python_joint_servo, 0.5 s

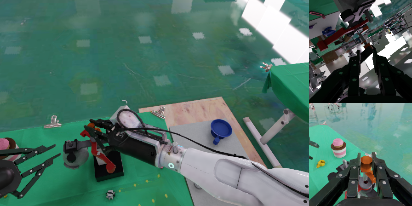R joints 75 -51 -91 76 48 -18 -78, 557 35 288, 62 75 -24, 77 -64 -1, 20. L joints -74 28 96 -74 -23 39 -96, 489 130 287, 59 -73 -33, 77 40 49, 22. Camera 220 -48 763, 63 -19 -75, -20 -98 7
right.servo_j([1.301, -0.883, -1.587, 1.328, 0.838, -0.311, -1.362])
right.gripper.move(0.020)
left.servo_j([-1.289, 0.489, 1.676, -1.285, -0.400, 0.678, -1.683])
left.gripper.move(0.022)

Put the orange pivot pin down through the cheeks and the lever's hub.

right.servo_j([1.227, -0.920, -1.545, 1.259, 0.830, -0.371, -1.412])
right.gripper.move(0.013)
